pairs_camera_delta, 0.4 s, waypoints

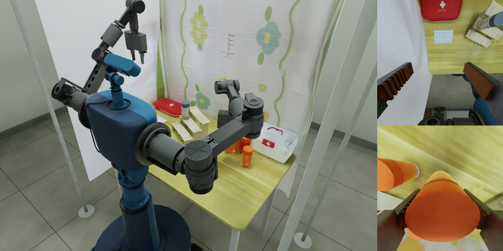R 210 68 1323, 0 84 55, -97 -13 20, 50. L -285 -369 1466, 0 82 57, 75 38 -54, 68. Camera 940, 0 -83 -56

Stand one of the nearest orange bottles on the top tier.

R: position x=-77 y=-3 z=+14 rotation rx=+1.1 ry=+0.2 rz=+0.0 grip=-11 | L: rotation rx=-0.1 ry=+0.0 rz=+0.0
